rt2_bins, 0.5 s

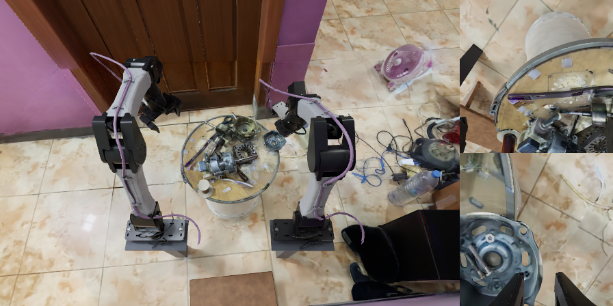R 372 -213 67, 19 14 -97, 55 -83 -1, 19. L 352 217 170, -8 -12 -99, 73 -69 3, 89. Camera -181 -27 968, 45 2 -89, 0 -100 -2

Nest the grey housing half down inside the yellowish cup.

0 128 129 119 128 127 129 198 128 128 128 128 128 128 0
